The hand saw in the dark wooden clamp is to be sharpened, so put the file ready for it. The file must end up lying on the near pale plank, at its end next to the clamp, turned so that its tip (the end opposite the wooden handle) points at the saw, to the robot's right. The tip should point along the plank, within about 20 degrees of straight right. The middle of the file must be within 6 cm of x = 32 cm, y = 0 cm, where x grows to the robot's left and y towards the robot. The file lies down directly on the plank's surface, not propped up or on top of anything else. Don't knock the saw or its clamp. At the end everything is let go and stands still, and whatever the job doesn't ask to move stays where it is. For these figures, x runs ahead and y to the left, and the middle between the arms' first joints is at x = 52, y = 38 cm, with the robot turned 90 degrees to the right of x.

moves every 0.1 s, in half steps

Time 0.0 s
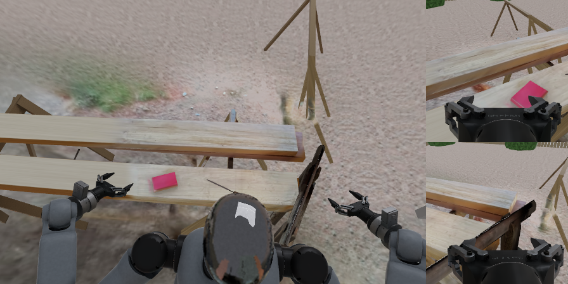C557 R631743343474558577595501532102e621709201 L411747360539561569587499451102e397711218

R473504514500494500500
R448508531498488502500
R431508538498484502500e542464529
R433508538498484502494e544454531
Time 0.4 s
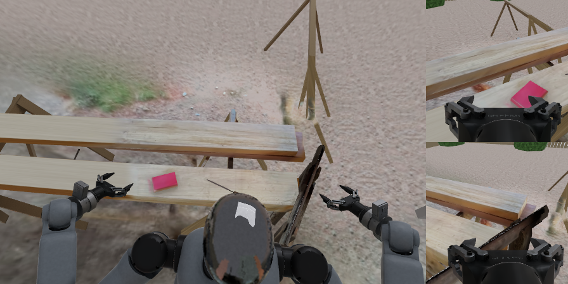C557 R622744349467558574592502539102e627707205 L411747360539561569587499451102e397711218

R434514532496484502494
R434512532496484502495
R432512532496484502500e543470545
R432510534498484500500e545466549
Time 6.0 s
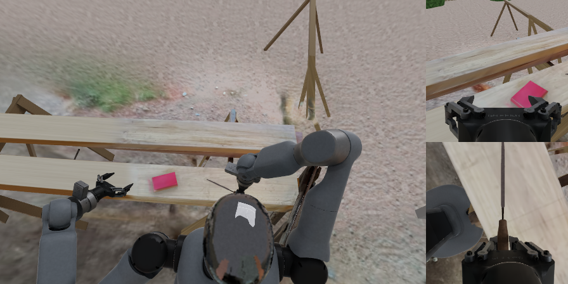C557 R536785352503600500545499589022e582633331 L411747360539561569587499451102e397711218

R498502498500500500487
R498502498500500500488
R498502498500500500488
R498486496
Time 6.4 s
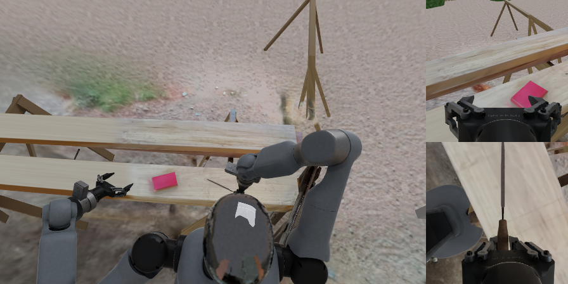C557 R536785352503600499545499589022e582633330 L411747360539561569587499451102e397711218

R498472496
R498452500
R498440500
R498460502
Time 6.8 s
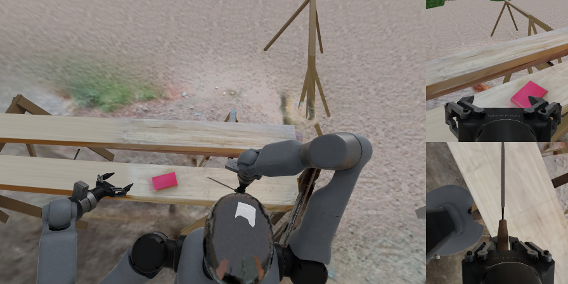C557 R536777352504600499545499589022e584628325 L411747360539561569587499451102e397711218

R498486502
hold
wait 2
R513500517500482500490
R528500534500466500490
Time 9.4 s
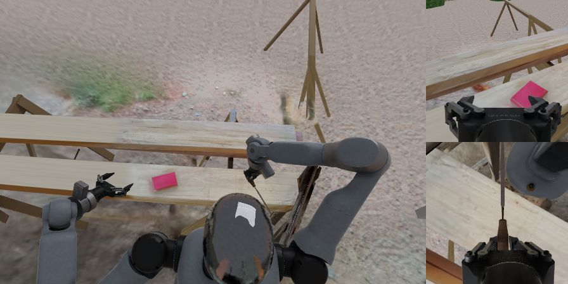C557 R549775367498600504415500448022e606641328 L411747360539561569587499451102e397711218

R493504490496414504490
R506500492498414498490e443448486
R510500495498420496490e472476492
R506502494498426496490
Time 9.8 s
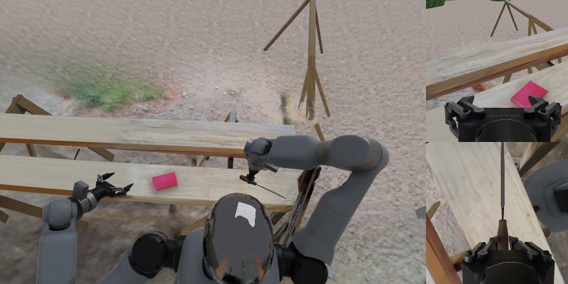C557 R549775368497600501461500408022e599635327 L411747360539561569587499451102e397711218

R510508495498450500490
R512514493498470502490e472482494
R517518491498478500490e462476496
R516508497500488496490
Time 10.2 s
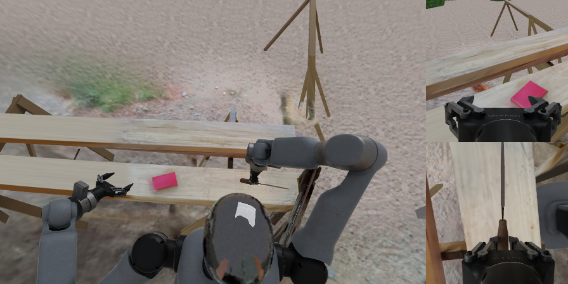C557 R550777367496600501483500402022e596633326 L411747360539561569587499451102e397711218

R512508497498494498490
R510508497498492500490
R510508497498492500490
R508510497498494500490e492498501
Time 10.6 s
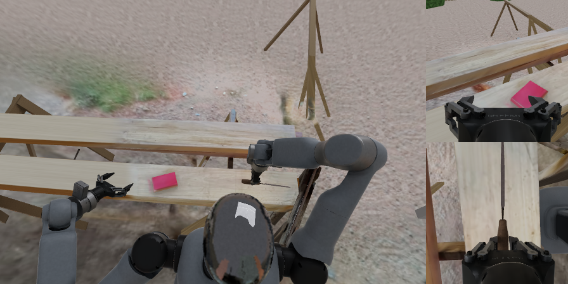C557 R552778367497600500488500401022e596633326 L411747360539561569587499451102e397711218

R508510497500494500490e492498501
R512510497500492498490
R508506497
R504502496
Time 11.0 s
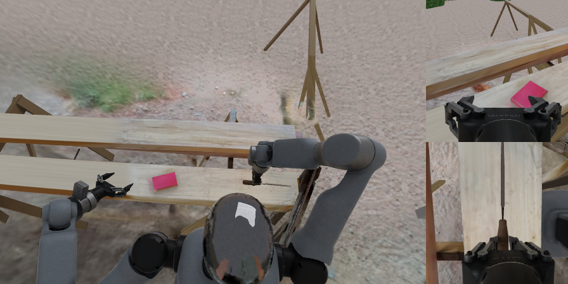C557 R553779367497600500493500400022e595633326 L411747360539561569587499451102e397711218

hold
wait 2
R500514498
R500526498
R500528498
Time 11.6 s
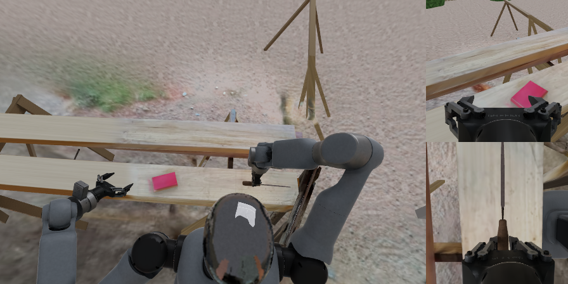C557 R553782367497600500493500400022e595634328 L411747360539561569587499451102e397711218

R502524498
R500518500
R500512500e511514509
R500506500500502500515e512510505
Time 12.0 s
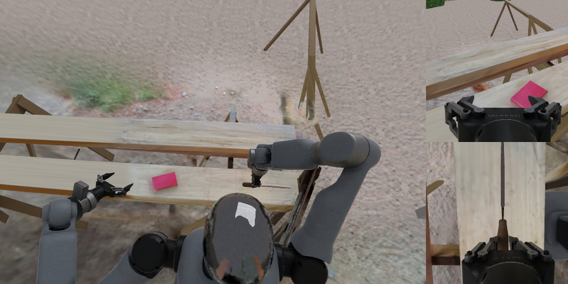C557 R554785367498600500493500400023e595637330 L411747360539561569587499451102e397711218

R498504500500502502515
R498502500500500502511
hold
hold
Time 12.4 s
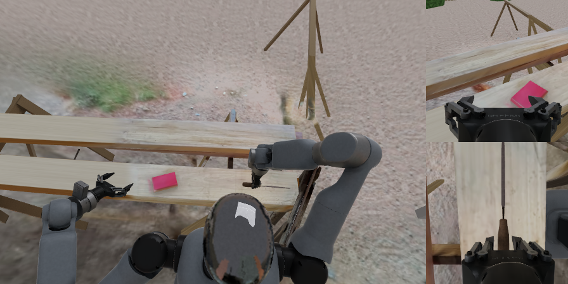C557 R553785367497600500492500400035e596637330 L411747360539561569587499451102e397711218

hold
hold
R500484498498500500525
R500466498498500500525
R500434506502500500517
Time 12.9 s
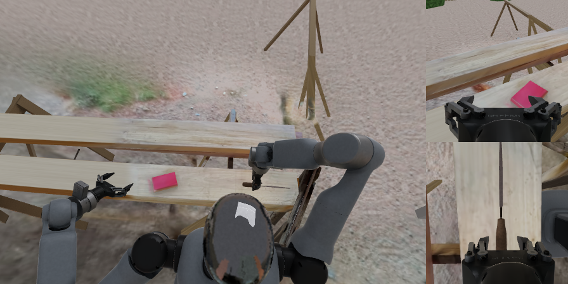C557 R554781366497600498492498400056e597634327 L411747360539561569587499451102e397711218

R498414504502500500505
R497416508
R499426508
R500458506
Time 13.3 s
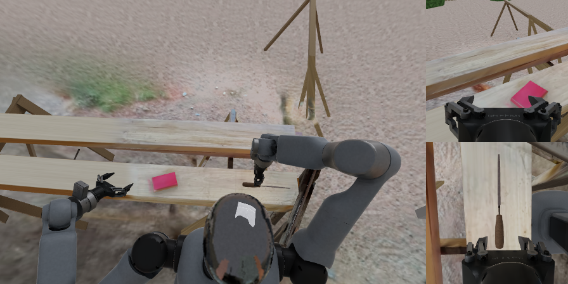C557 R553767366497600498493498400059e597627318 L411747360539561569587499451102e397711218

R499484508e491488487
Re490494497
R502498502
hold
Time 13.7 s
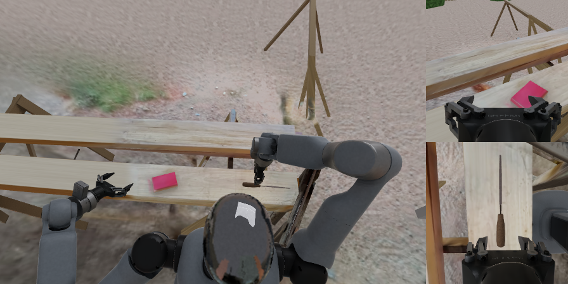C557 R553765366497600499493499400059e596626317 L411747360539561569587499451102e397711218

hold
hold
hold
hold
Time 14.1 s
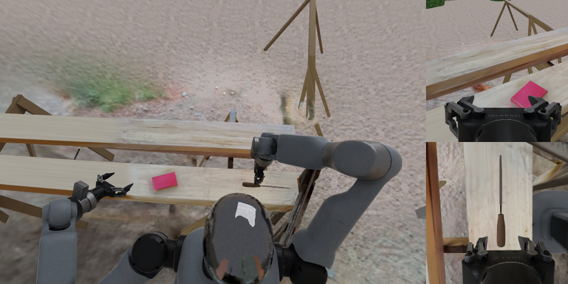C557 R553765367497600499492499400059e596625317 L411747360539561569587499451102e397711218

hold
hold
hold
hold
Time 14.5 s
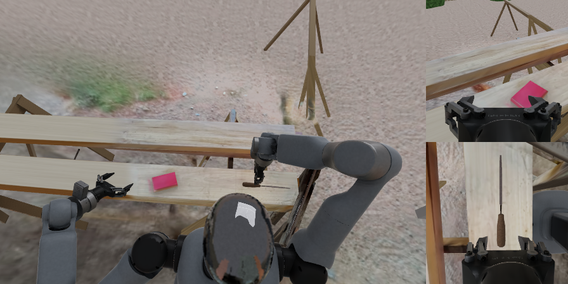C557 R553765367497600499492499400059e596625316 L411747360539561569587499451102e397711218

hold
hold
hold
hold
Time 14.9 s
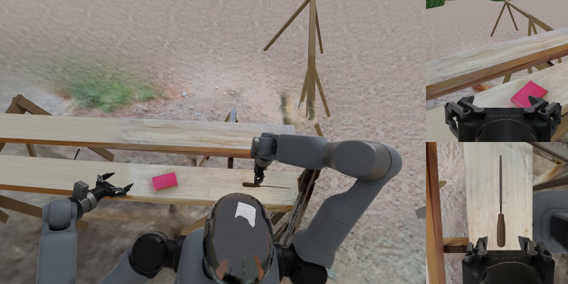C557 R553765367497600499492499400059e596625316 L411747360539561569587499451102e397711218

done
